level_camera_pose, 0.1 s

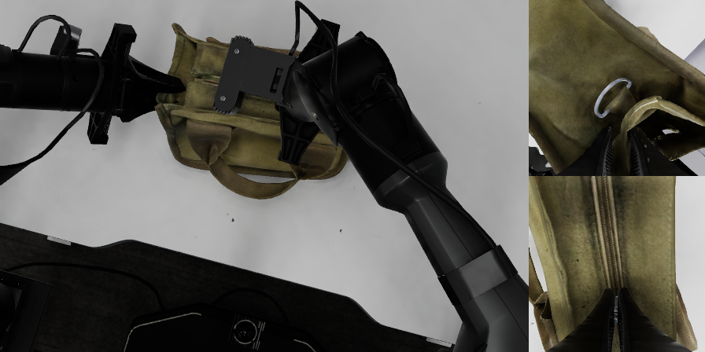R 33 658 223, -13 95 27, 29 -23 93, 2. L -110 685 238, 84 54 12, 35 -69 64, 12. Camera 863, 0 98 20, 100 0 0
R508665306487595527529477593002 L473671309584554512535431564012

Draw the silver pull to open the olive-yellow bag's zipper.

R508665306487595527528477593017 L473671309584554512535431564000
